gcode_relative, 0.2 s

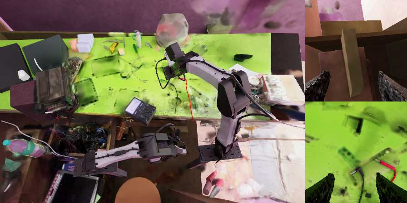R 432 -119 111, 44 12 -89, 28 -96 1, 60. L 156 -137 -151, 74 -58 -33, -25 22 -94, 69. Camera -111 24 839, 46 -3 -89, -10 -99 -2

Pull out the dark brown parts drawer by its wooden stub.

T1 G91 G1 X0.0 Y0.0 Z0.0 A0.0 B0.0 C0.0 S60.2
T2 G91 G1 X6.2 Y-3.9 Z-0.6 A0.2 B0.0 C-0.1 S69.1
